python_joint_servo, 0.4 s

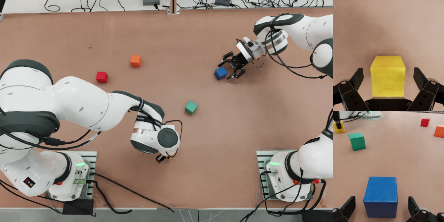R joints -2 47 8 -101 53 110 -147, 516 -271 28, -36 79 -50, 91 42 0, 88. L joints -40 26 -36 -136 32 153 -151, 75 39 28, 0 1 -100, 74 -67 -1, 88. Camera -59 21 1036, 33 3 -94, -1 -100 -3
right.servo_j([-0.028, 0.829, 0.139, -1.763, 0.925, 1.916, -2.559])
right.gripper.move(0.088)
left.servo_j([-0.706, 0.446, -0.629, -2.377, 0.563, 2.667, -2.641])
left.gripper.move(0.088)

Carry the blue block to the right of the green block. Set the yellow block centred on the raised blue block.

right.servo_j([-0.016, 0.814, 0.137, -1.791, 0.932, 1.960, -2.568])
right.gripper.move(0.075)
left.servo_j([-0.722, 0.441, -0.616, -2.380, 0.554, 2.675, -2.636])
left.gripper.move(0.075)
